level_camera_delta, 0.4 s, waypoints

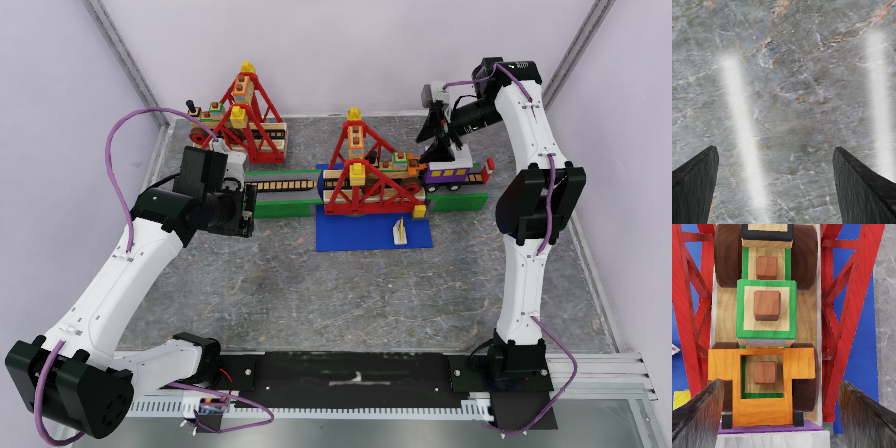R 172 658 564, -86 51 0, -2 -3 100, 55. L -226 669 381, 11 82 56, 98 0 -19, 54. Camera 850, -3 87 49, 100 3 0

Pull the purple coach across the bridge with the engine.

R496502495497500502501 L500500500500500500501
